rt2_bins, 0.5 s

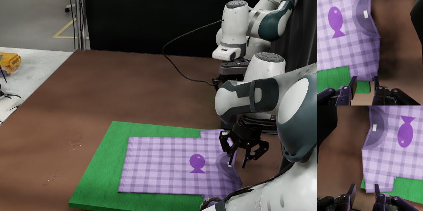R 30 -205 232, -2 10 -100, 96 27 1, 36. L -7 139 222, 12 -12 -98, -99 6 -13, 34. Camera 37 1113 923, 17 -86 -48, -98 -19 0

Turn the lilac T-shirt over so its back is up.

0 122 127 89 121 127 139 152 118 123 86 137 123 125 158
